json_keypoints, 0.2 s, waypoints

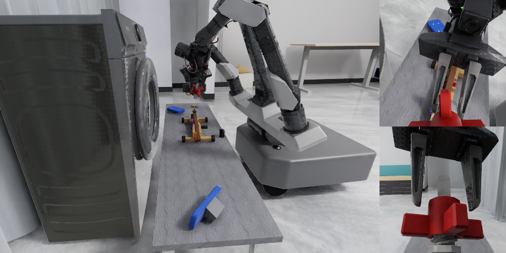R 291 27 534, 5 98 -17, 100 -5 0, 19. L 295 71 579, -2 -63 -78, -97 -17 17, 41. Camera 451 1023 770, -12 -92 -37, -99 13 -1
{"right": {"points": [285.0, -91.0, 554.9, 271.7, 28.1, 534.4, 310.7, 26.0, 534.3]}, "left": {"points": [297.8, 145.8, 672.1, 265.5, 65.4, 583.7, 324.6, 76.1, 573.4]}}

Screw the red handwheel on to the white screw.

{"right": {"points": [286.7, -90.6, 555.9, 282.9, 28.1, 535.8, 302.9, 27.0, 535.7]}, "left": {"points": [297.5, 146.1, 671.4, 271.0, 56.1, 590.5, 317.9, 86.6, 564.7]}}
